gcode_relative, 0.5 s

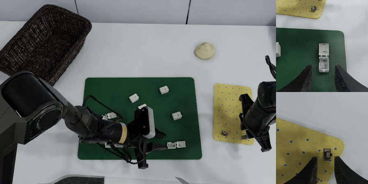R 231 -307 36, 0 -1 -100, -98 -21 0, 23. L 196 -60 44, 7 -82 -57, -100 -8 -1, 29. Camera -120 -2 866, 50 1 -86, 1 -100 -1

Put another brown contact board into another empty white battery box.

T1 G91 G1 X0.3 Y-1.8 Z-0.6
T2 G91 G1 X-0.9 Y0.5 Z-0.7 A0.0 B0.0 C0.0 S30.5
